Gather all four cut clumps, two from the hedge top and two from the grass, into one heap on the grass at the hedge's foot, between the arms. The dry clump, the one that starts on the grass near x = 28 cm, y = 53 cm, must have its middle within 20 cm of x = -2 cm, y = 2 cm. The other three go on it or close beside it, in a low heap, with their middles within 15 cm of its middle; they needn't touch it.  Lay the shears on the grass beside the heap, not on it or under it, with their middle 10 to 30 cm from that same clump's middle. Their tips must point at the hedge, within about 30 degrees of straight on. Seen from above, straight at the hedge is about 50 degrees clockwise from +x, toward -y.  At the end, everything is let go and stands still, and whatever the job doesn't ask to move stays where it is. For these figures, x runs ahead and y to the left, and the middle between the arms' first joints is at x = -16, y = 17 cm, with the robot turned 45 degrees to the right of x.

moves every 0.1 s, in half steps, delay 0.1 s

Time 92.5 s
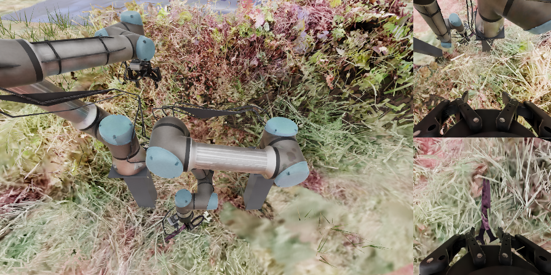C547 R475793353498600497440502580062 L429647464500600500400500506087

R500506500
R500506500
R500506500
R500506500
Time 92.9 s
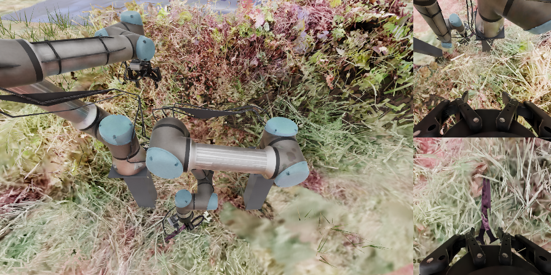C547 R475794353499600497440502580062 L429647464500600500400500506087

R500506500
R500506500
R500506500
R500506500
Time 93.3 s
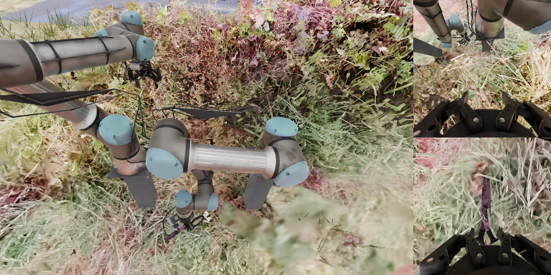C547 R475795353499600497440502580062 L429647464500600500400500506087

R500506500
R500506500
R500506500
R500500500
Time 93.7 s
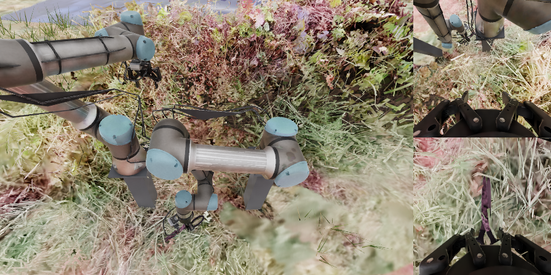C547 R475795353499600497440502580062 L429647464500600500400500506087

hold
R500498500
R500496500
hold
R500490500
R500484500
R497484499500500500460
R497486499500500500460
R497490499500500500460
R499494498
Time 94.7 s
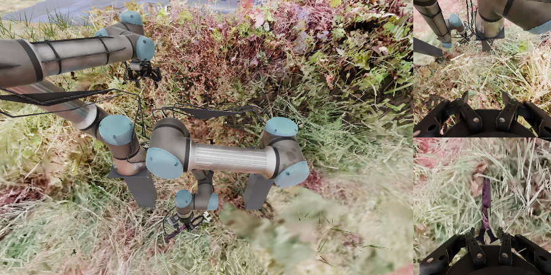C547 R475794353499600497440502580057 L429647464500600500400500506087

R500494500500500500460
R500496500500500500461
R498484501500500500461
R498472501500500500461
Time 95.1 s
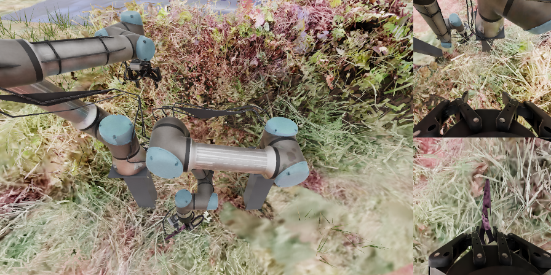C547 R475793353499600497440502580038 L429647464500600500400500506087

R516454500500512500490
R531440498500524500490
R552428497500540500490
R567420495500550500490
